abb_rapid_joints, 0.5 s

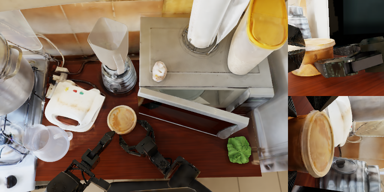R joints -1 -17 51 -84 -11 -11 -9, 395 99 24, 75 63 -21, 64 -77 -1, 95. L joints -10 70 -76 -117 -44 26 30, 351 153 72, 79 -57 -24, -19 14 -97, 6. Camera 164 22 1084, 33 -1 -94, -3 -100 0
T_ROB_R: MoveAbsJ [-1.1,-17.0,51.2,-83.6,-10.9,-10.8,-8.9], vmax, fine, tool0;
T_ROB_R: g_MoveTo 94.6;
T_ROB_L: MoveAbsJ [-10.3,69.8,-75.6,-117.3,-43.8,25.7,29.7], vmax, fine, tool0;
T_ROB_L: g_MoveTo 5.5;

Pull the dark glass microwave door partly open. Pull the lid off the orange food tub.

T_ROB_R: MoveAbsJ [-3.7,-17.2,53.8,-82.1,-12.8,-11.3,-10.5], vmax, fine, tool0;
T_ROB_R: g_MoveTo 87.0;
T_ROB_L: MoveAbsJ [-10.4,71.0,-75.4,-119.0,-43.5,26.0,29.1], vmax, fine, tool0;
T_ROB_L: g_MoveTo 0.0;
